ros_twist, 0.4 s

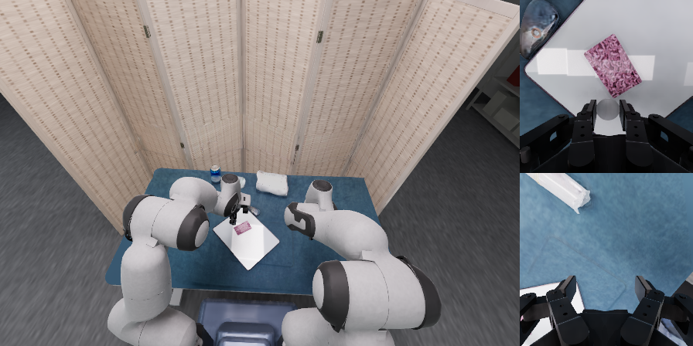R 407 -269 178, 0 0 -100, -85 -52 0, 70. L 521 77 72, 0 0 -100, -100 1 0, 28. Camera -128 -34 1132, 68 -1 -73, 1 -100 3

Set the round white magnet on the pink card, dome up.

right_twist: {linear: {x: 0.000, y: 0.000, z: 0.000}, angular: {x: 0.00, y: 0.00, z: 0.00}}
right_gripper: {position: 0.070}
left_twist: {linear: {x: -0.024, y: -0.111, z: -0.058}, angular: {x: 0.00, y: 0.00, z: 0.00}}
left_gripper: {position: 0.009}
